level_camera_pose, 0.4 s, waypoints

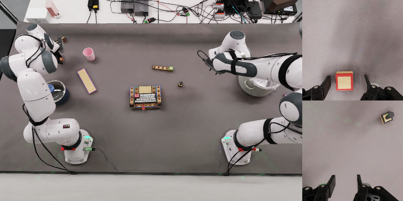R 408 1041 587, 0 100 0, -74 0 68, 44. L -735 1200 785, 1 100 -3, 29 -3 -96, 65. Camera 1214, -1 94 34, 100 1 0
R602760397500600500426500568044 L316800446501600497529497404065

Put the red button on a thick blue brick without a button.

R602760397500600500426500568043 L316800447500600500529500404065
